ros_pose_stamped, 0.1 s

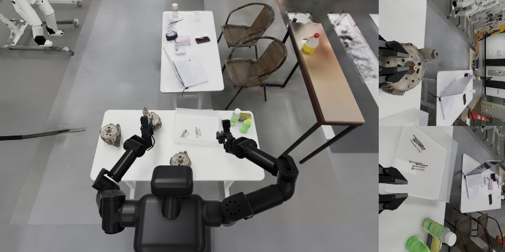R 524 -284 213, 70 11 -71, 15 -99 0, 18. L 633 200 166, 88 8 -47, 9 -100 -1, 18. Camera -107 -46 1430, 49 -3 -87, -1 -100 3
right_pose: {position: {x: 0.5245, y: -0.2842, z: 0.2133}, orientation: {x: -0.922, y: -0.070, z: -0.381, w: 0.029}}
right_gripper: {position: 0.0178}
left_pose: {position: {x: 0.6325, y: 0.1997, z: 0.1662}, orientation: {x: -0.857, y: -0.036, z: -0.513, w: 0.027}}
left_gripper: {position: 0.0177}

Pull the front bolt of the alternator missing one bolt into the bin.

right_pose: {position: {x: 0.5244, y: -0.2843, z: 0.2134}, orientation: {x: -0.922, y: -0.069, z: -0.381, w: 0.028}}
right_gripper: {position: 0.0185}
left_pose: {position: {x: 0.6057, y: 0.1751, z: 0.1528}, orientation: {x: -0.857, y: -0.049, z: -0.512, w: 0.029}}
left_gripper: {position: 0.0190}
